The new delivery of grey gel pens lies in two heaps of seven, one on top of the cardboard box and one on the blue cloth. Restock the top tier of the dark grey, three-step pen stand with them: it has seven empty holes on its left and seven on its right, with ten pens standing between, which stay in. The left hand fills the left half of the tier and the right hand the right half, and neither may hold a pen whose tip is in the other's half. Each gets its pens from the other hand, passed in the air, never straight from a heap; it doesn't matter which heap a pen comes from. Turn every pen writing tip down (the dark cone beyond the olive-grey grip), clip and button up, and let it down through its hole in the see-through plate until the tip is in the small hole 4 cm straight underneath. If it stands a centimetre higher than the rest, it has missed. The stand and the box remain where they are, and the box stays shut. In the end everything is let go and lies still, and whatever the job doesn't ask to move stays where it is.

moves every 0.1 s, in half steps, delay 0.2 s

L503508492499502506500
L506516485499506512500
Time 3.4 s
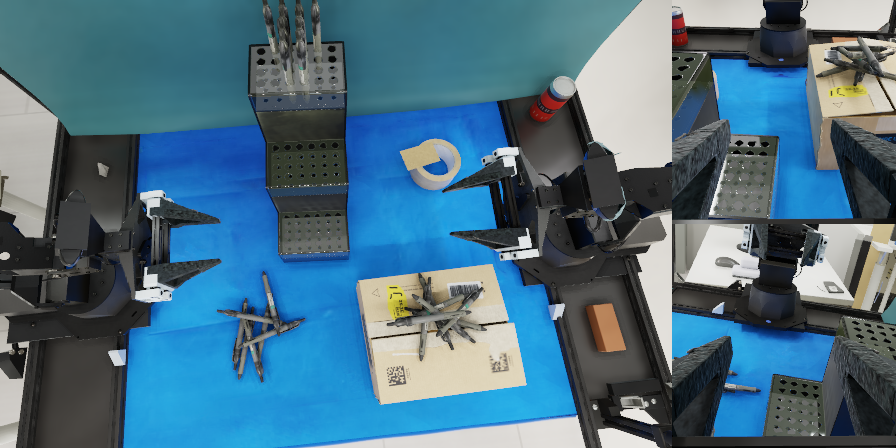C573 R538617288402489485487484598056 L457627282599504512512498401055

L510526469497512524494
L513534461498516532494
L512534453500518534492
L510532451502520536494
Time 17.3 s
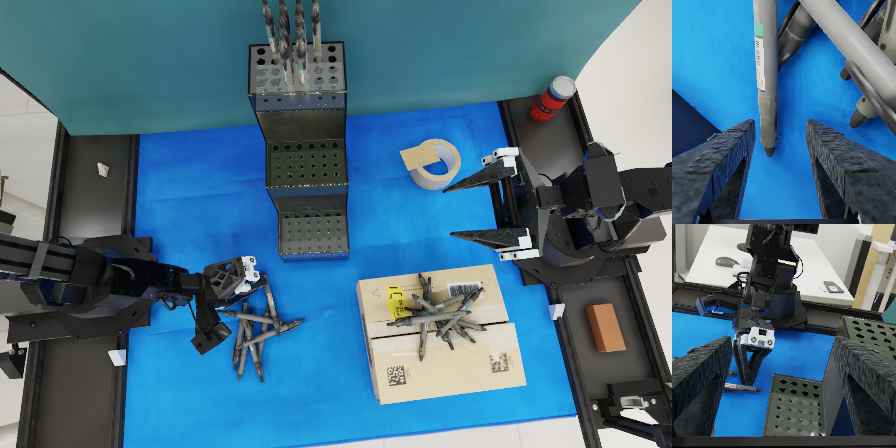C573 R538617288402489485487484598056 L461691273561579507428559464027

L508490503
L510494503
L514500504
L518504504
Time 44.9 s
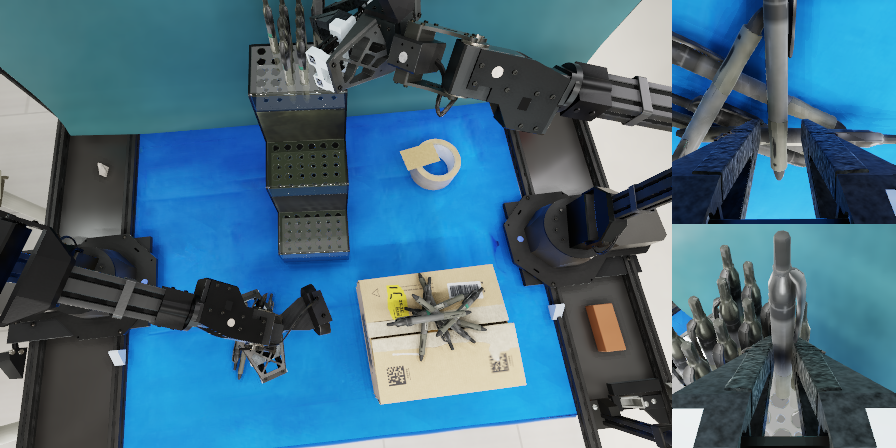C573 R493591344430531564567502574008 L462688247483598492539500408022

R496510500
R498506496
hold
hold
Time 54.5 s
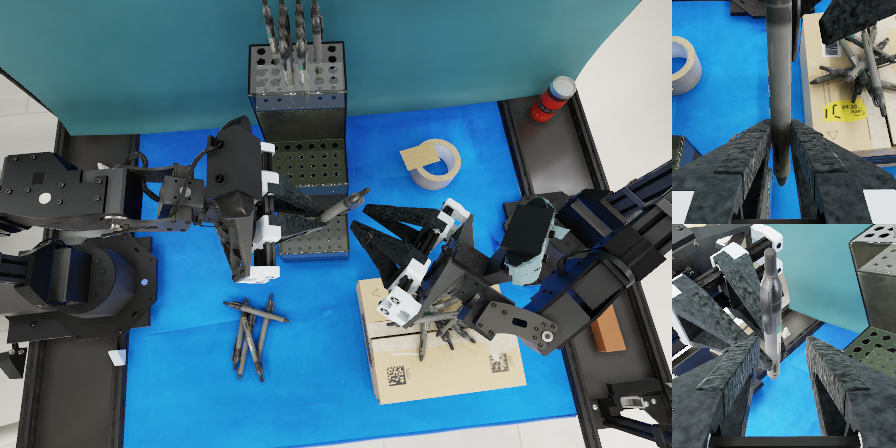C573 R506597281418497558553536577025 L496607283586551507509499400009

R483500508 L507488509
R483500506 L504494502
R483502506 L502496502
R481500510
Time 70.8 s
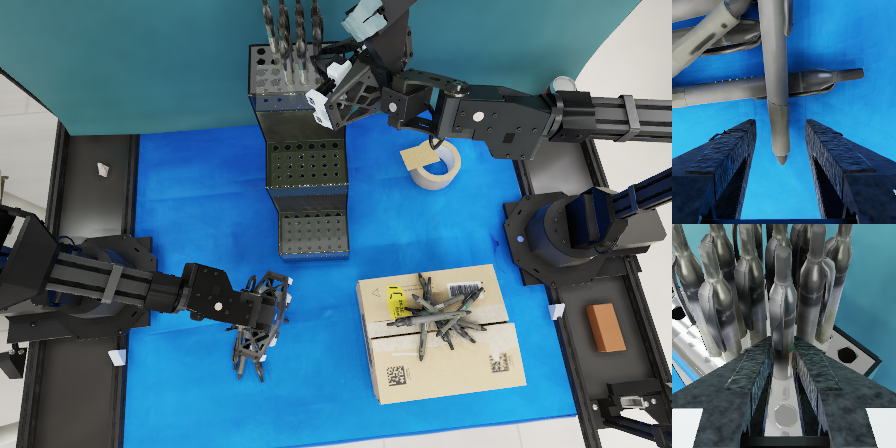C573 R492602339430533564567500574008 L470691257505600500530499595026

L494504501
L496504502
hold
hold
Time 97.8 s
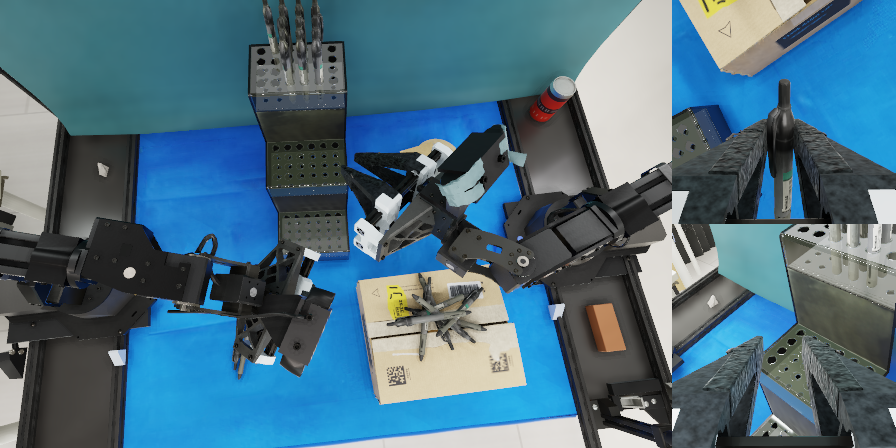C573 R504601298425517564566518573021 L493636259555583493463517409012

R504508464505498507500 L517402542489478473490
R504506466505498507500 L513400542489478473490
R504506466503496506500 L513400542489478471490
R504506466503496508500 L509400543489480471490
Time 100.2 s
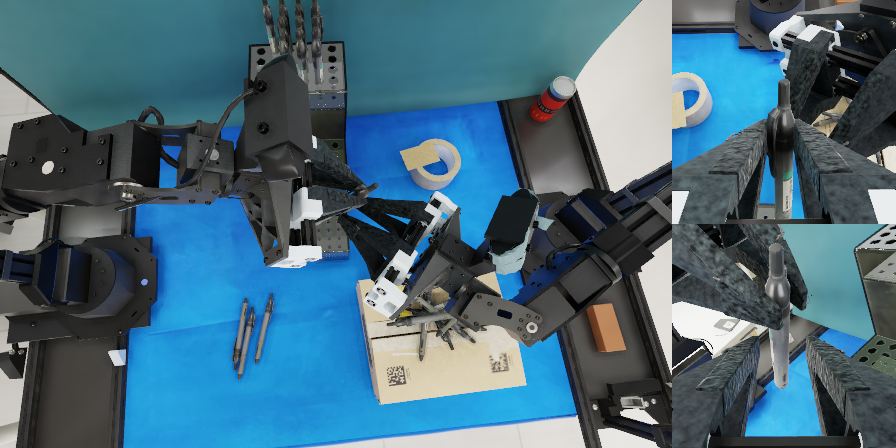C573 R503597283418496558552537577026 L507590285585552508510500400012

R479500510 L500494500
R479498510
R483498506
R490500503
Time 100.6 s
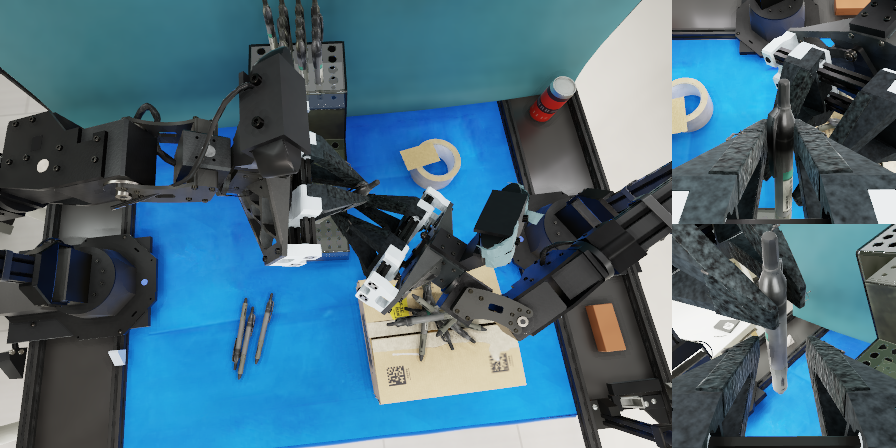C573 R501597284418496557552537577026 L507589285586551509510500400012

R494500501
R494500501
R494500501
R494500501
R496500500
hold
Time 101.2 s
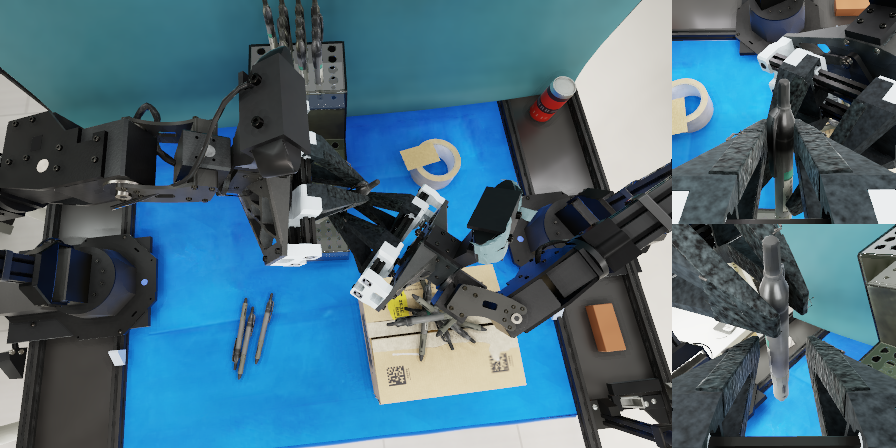C573 R499597285418495558552536577026 L507589285586550509510500400012

hold
hold
hold
hold
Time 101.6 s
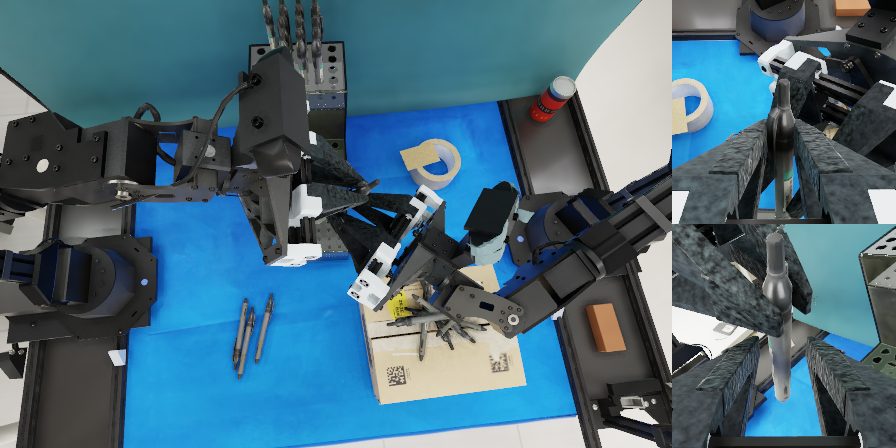C573 R499597285419495558552536577026 L507589285586550509510500400012

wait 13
R500500500500500500474
R498498500500500500474
R500500500500500500487
R500500502500500500493
R500498502500500500493
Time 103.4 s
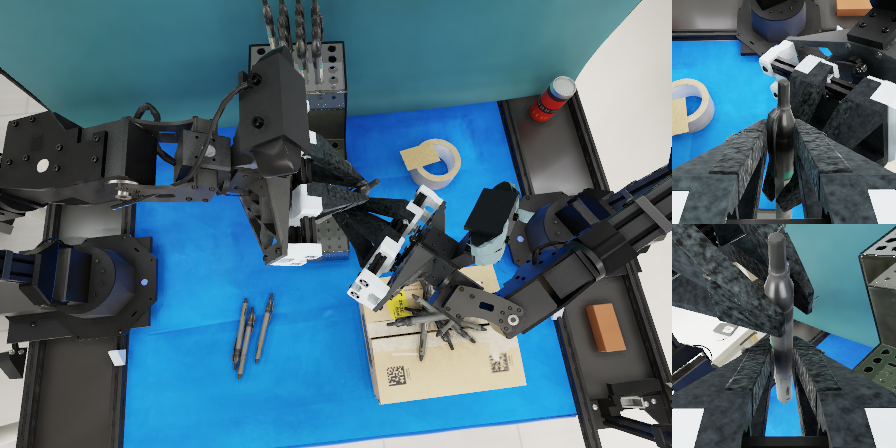C573 R499597285419495558552537577008 L507589285586550509510501400012

R500498502500500500493
hold
hold
L502500500500500500514
L500500500500500500512
L500502500500500500509
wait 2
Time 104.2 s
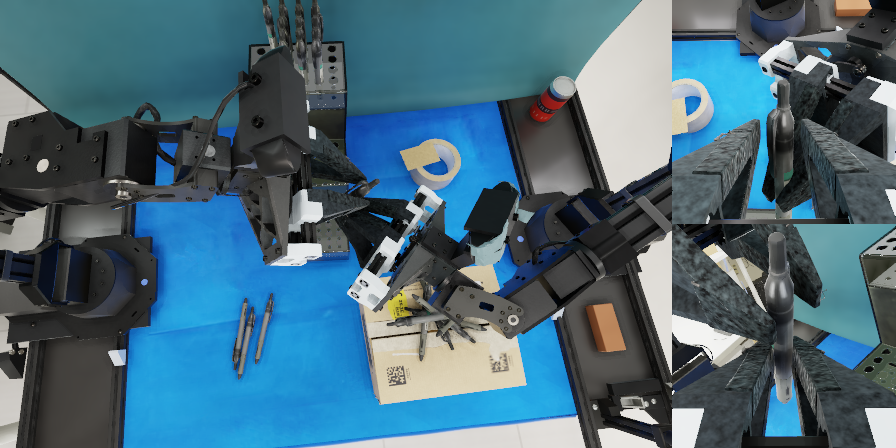C573 R499597285419495558552537577008 L507589285586550509510501400022

hold
L486494496
L472484495
R503500508500502498493 L453492486494500503500
R506502519501504494493 L442504477489498509500
R512498536501506488493 L451538468482494514500
R517498544502508486493 L463562457478492520500
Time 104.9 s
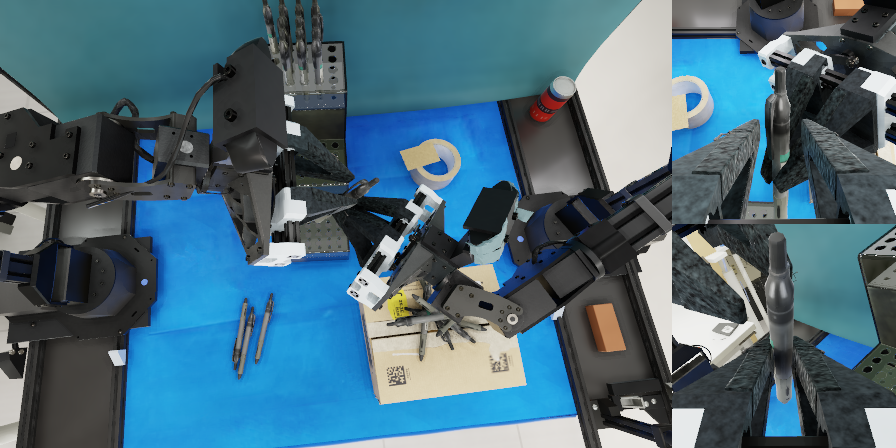C573 R499597285419495558553537577008 L504587285586550509510500400022

R517500542499508488493 L474566461482492518500
R515504542500506486493 L474566463482492518500
R517506542500506484493 L472572464482490520500
R517506540502506484493 L472568464484490520500
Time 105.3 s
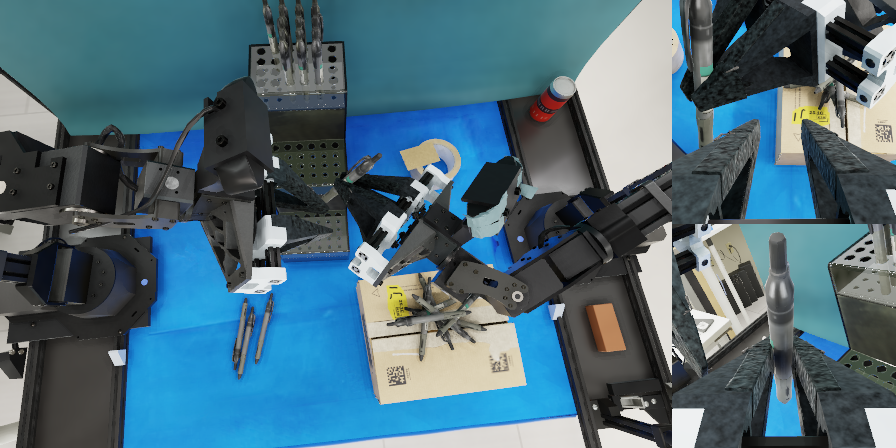C573 R501596292421501562559532574008 L497595278581559505516487402022

R519508543500506484493 L470570462486490520500
R519508543500504482493 L466572462486488520500
R517510540500504484493 L468568464486488520500
R517510542500504484493 L466570464488488521500
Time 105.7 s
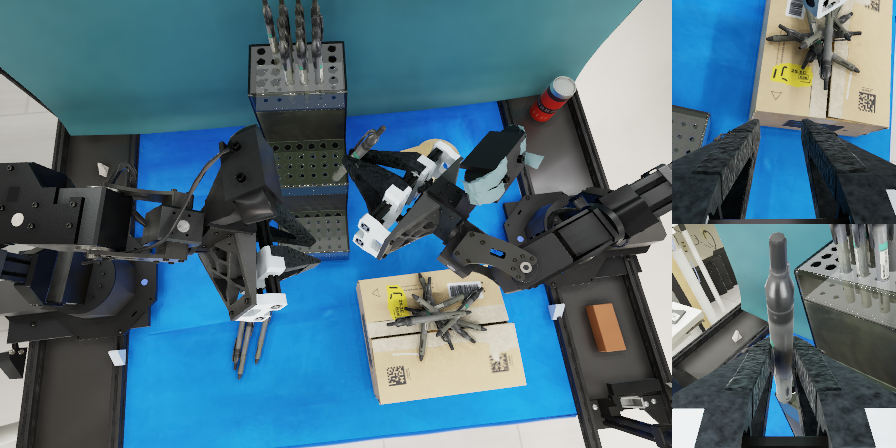C573 R503595300424507565564527572008 L493606271574568503525477406022

R517512542500504482493 L464574466488486521500
R517508542500502482493 L464572466489486521500
R515506542500502484493 L462572467489484521500
R513504542500502484493 L462576465491484523500
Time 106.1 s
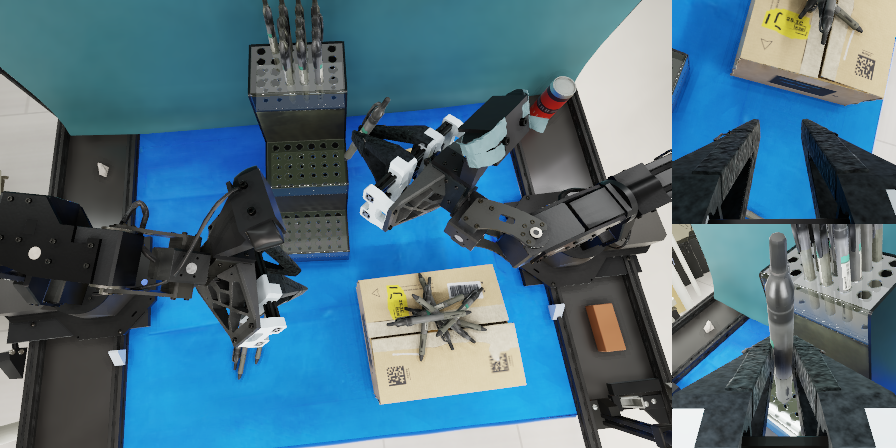C573 R506595307427514567568521571008 L488617265565576502537471412022

R511502540498500486493 L463572470493484523500
R509498539498500486493 L463574470495484524500
R507492541498500486493 L461582469495482524500
R506490539497500488493 L465578472495482522500
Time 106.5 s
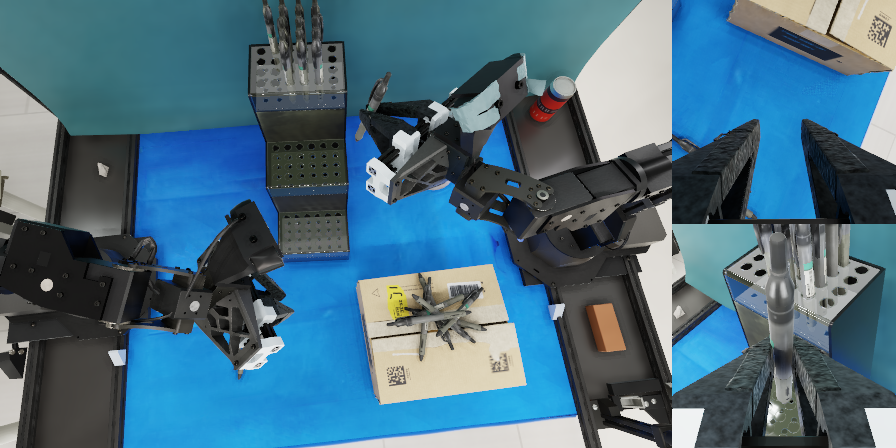C573 R508595315429521567570513570007 L482627258557582503549469419022

R503488541497498488493 L463578473497480524500
R501484540497496488493 L463580473499478524500
R500486536497496492493 L466574478501482522500
R498480536497496494493 L464576480503480523500
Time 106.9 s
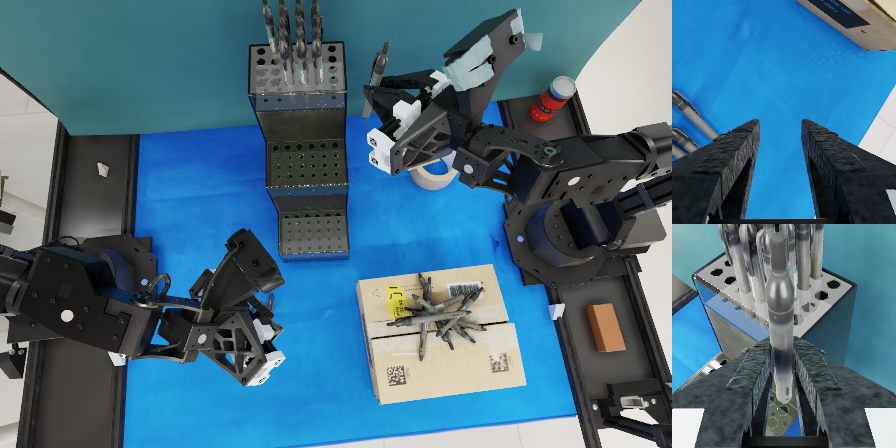C573 R509593322431527567571507570007 L477639252547588504563470428022

R493476539499494492493 L462580479505476523500
R494478534499494494493 L466570484506480521500
R487480539498494496493 L467570486508480519500
R479478546500492496493 L465576488510472521500
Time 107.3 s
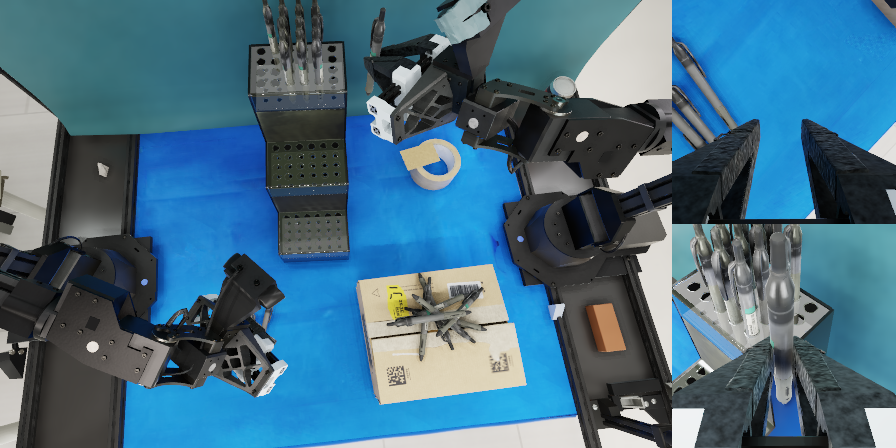C573 R509590329431531566570502572007 L473650247536593509575477439022

R479488538498496496493 L470560495510480517500
R471502541 L470558497512482516500
R463508538 L470558500514478514500
R463510540 L471556503514478514500
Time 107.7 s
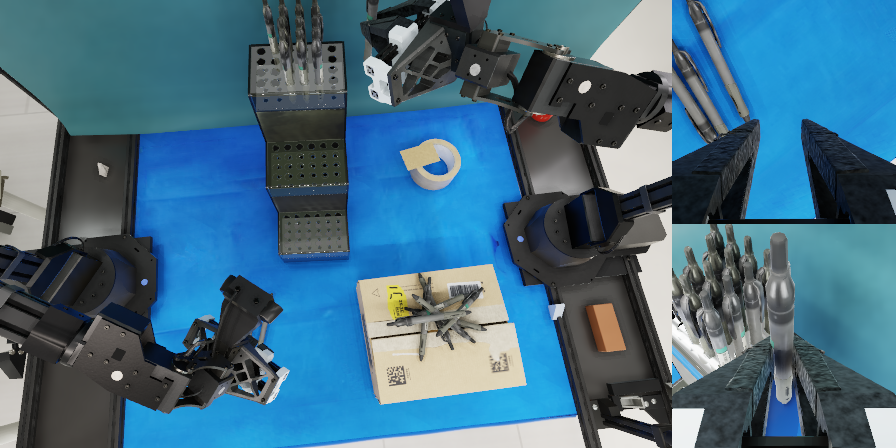C573 R507586337431532565568500573007 L469660244526595515585485450022

R466512534 L473550503515482512500
R469512525 L475544505515484512500
R472512517 L477540507515486510500
R476512513 L479532508513488508500
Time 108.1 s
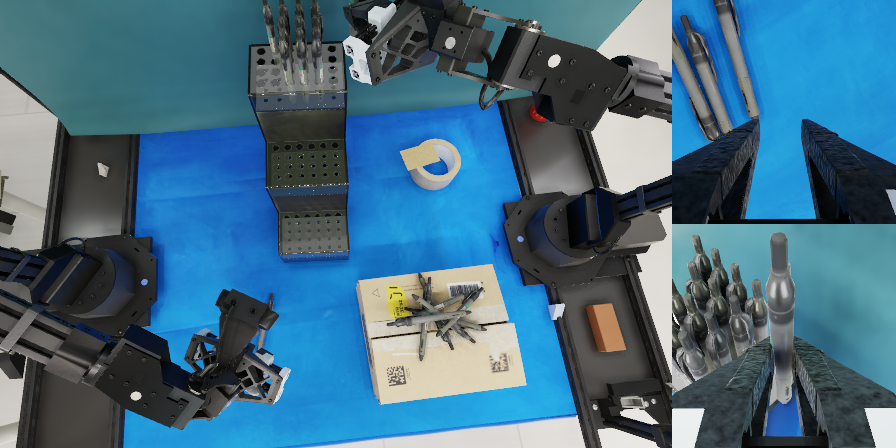C573 R502587344431533565568500573007 L466667243519595523592491462022

R479510512 L483526510511490507500
R485506506 L485518510509494505500
R483510506 L485516508509494505500
R483510508 L487518509509492505500
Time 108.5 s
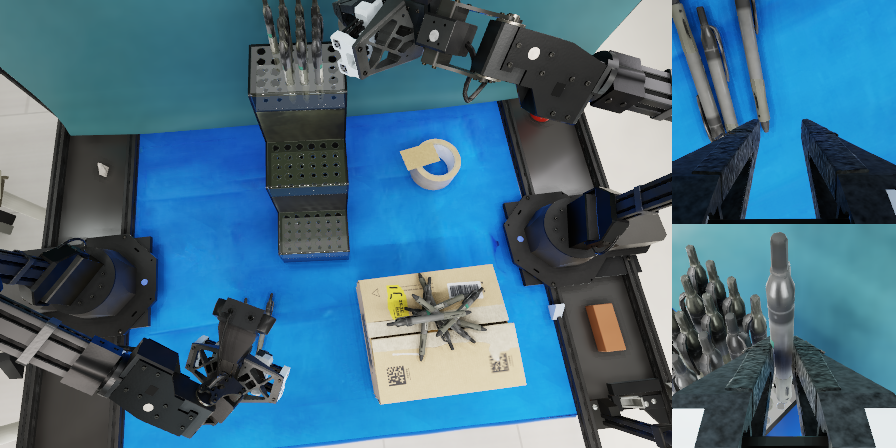C573 R500588347431533564568500573007 L465672242514595528595495469022

R481508510 L485522510511490505500
R485508510 L487516509509492505500
R490504503 L489508507508498503500
R492506499 L491504507506500503500
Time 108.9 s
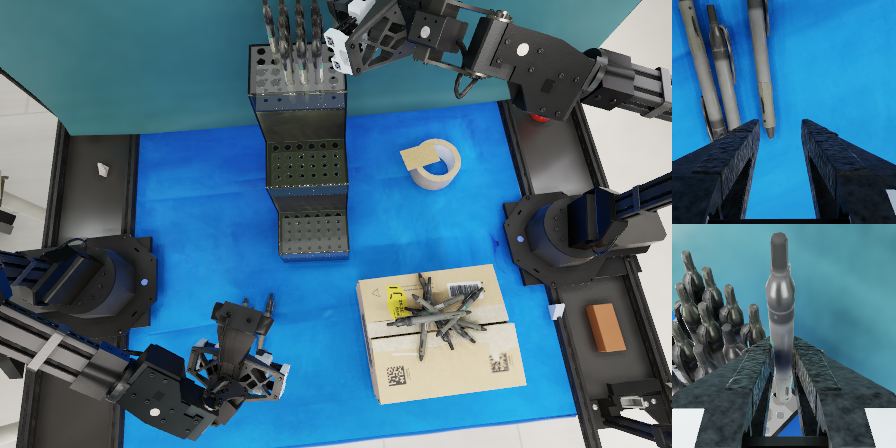C573 R498589348431533564568500573007 L464675243512594532596497474022

R492504499 L493502507
R492504497 L493502507
R494502499 L493502507
L493502505
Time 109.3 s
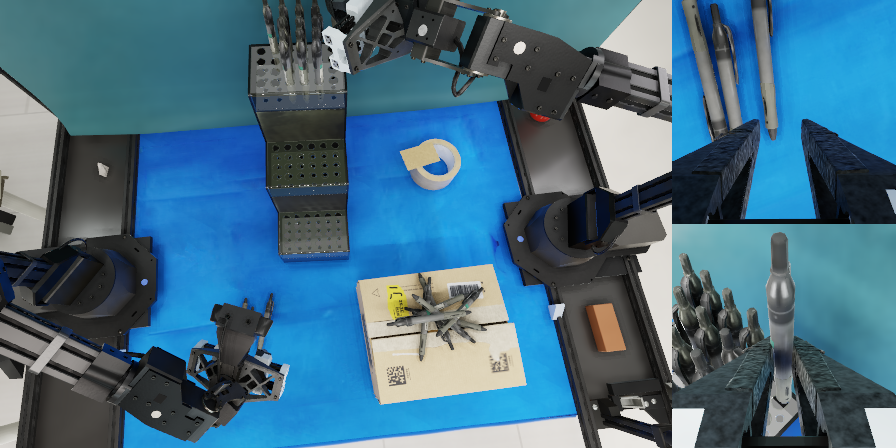C573 R497589349431533564568500573007 L463675243511594533597498474022

L493504505
L496502504
L496502504
L496502502
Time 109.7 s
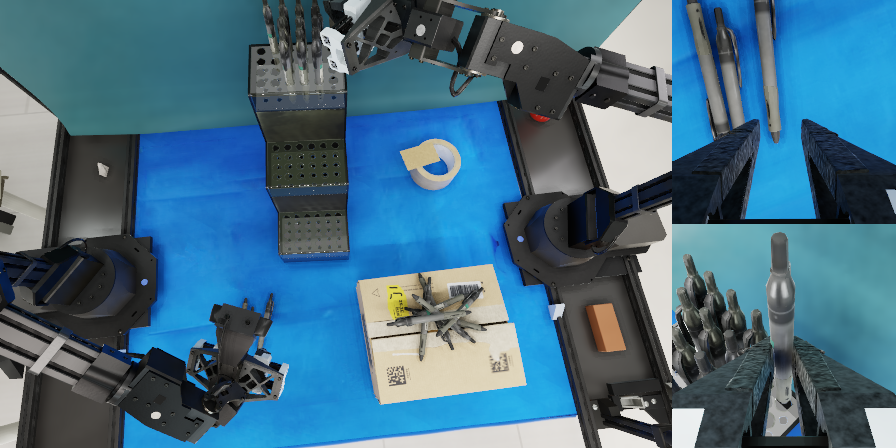C573 R497589349430533564568500574007 L463675243511593534597498474022

L498502504
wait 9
R500506502 L500506498496498502500
R500510504500498500493 L500512498490498503500
R500514504 L498514500490498503500
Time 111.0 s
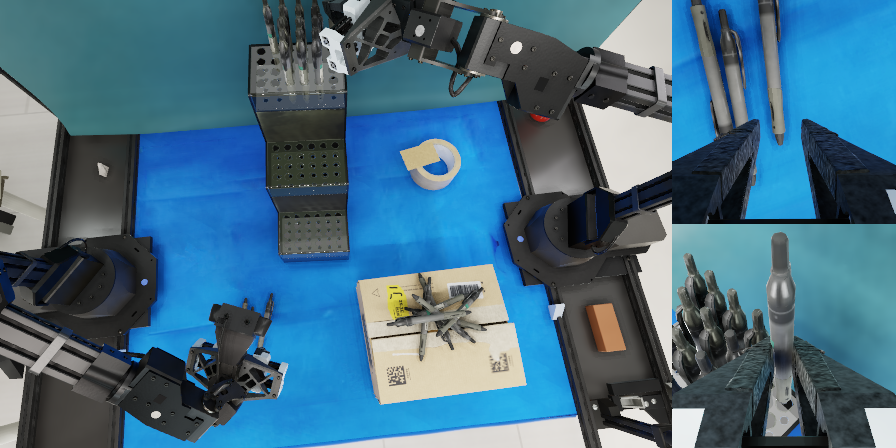C573 R497589349430533564568500574007 L462675243510593534597499474022

R502518504 L499516506490496503500
R502522500 L499516506488496503500
R502520498 L499514506490496503500
R504518502 L500512504490494503500
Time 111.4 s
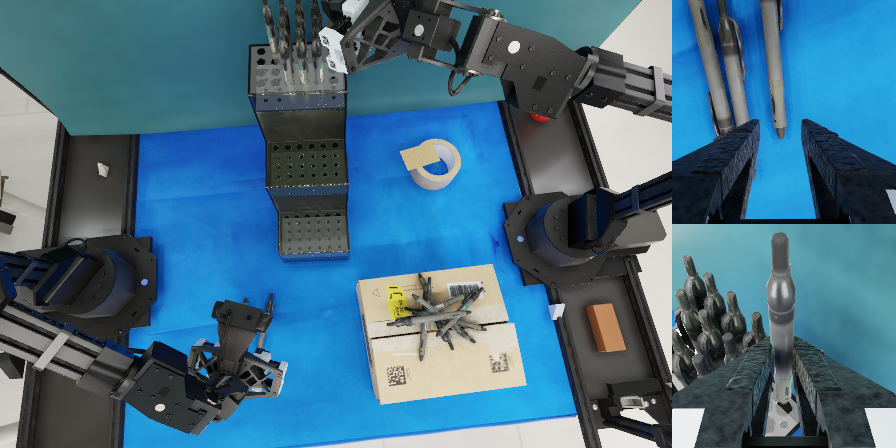C573 R496589349429532563567501574007 L462678243509595530597499475022

R504518500 L500514502488496503500
R504518502 L502514502488496503500
R504514500 L499514506487496505500
R506512501 L499516506487496505500
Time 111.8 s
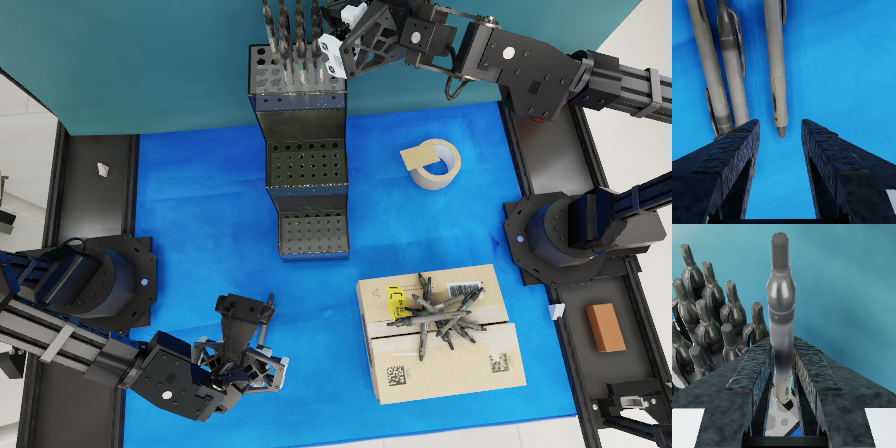C573 R496592349429533563567500575007 L462680243507597522597499477022

R506508501 L502514504490496503500
R504510500 L502510504494496501500
R504508500 L502506504
R506508501 L500504502
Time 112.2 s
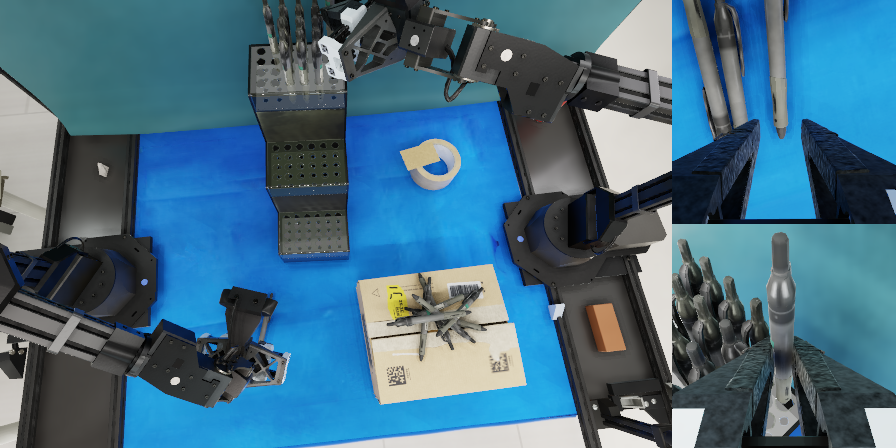C573 R496592349429533563567500575007 L461682243505599516598499479022

R506504501 L500504504
R504500498 L502502504
R502496498 L502502504
R504496500
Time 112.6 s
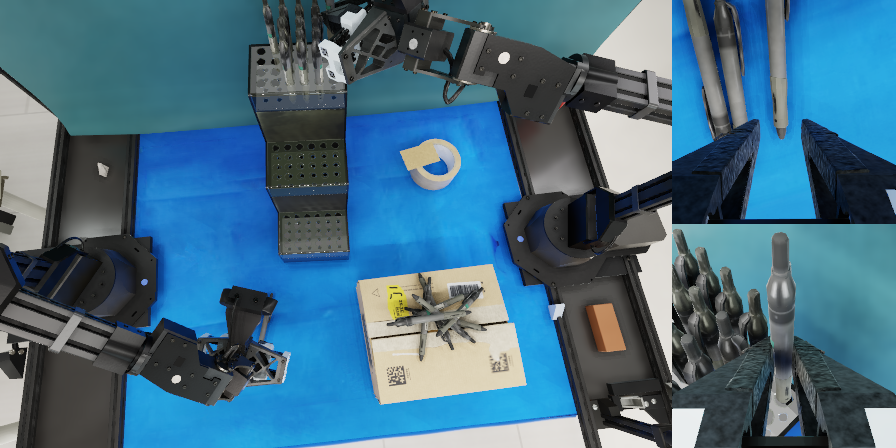C573 R496594349430534563567500574007 L461683243505599516598499479022

R502496500
hold
R500496500
hold
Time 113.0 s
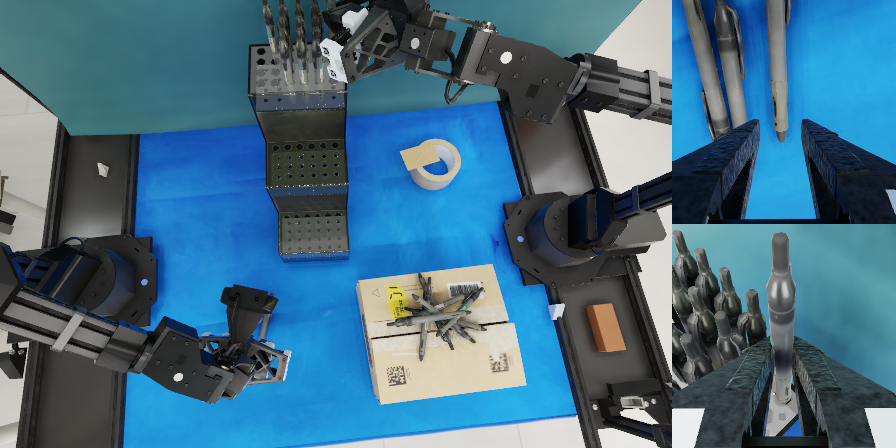C573 R496594349430533563567500574007 L462683243504599515598499480022

hold
R500502500 L498506500494498501500
R500504500498500502493 L498512500490498503500
L500512502490496503500
R500508500 L498514502490496503500
R500510500 L498516500488496503500
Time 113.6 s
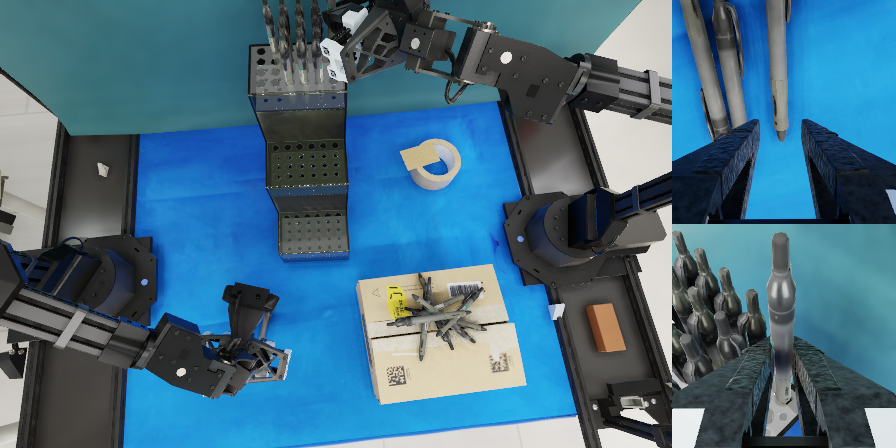C573 R496594349430533563567501574007 L461684243503599512598499480022

R500510498 L498514500490496501500
R500512498 L498514502490496503500
R500512500 L496516500490496503500
R500514498 L496514500490496503500
